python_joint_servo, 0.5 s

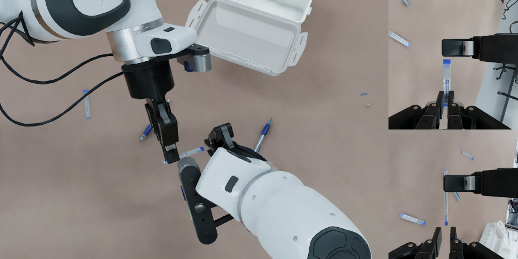R joints 158 48 -76 -145 65 175 -79, 268 -44 165, 64 29 -71, 66 25 71, 17. L joints -1 33 -52 -112 -18 116 26, 252 31 171, -66 -24 -71, -65 -29 70, 10. Camera 0 -3 799, 43 -1 -90, 0 -100 1
right.servo_j([2.766, 0.830, -1.321, -2.524, 1.137, 3.060, -1.386])
right.gripper.move(0.017)
left.servo_j([-0.015, 0.582, -0.905, -1.947, -0.316, 2.021, 0.452])
left.gripper.move(0.010)

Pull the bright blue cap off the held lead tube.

right.servo_j([2.784, 0.833, -1.338, -2.538, 1.137, 3.056, -1.386])
right.gripper.move(0.016)
left.servo_j([-0.019, 0.591, -0.901, -1.938, -0.314, 2.018, 0.452])
left.gripper.move(0.008)
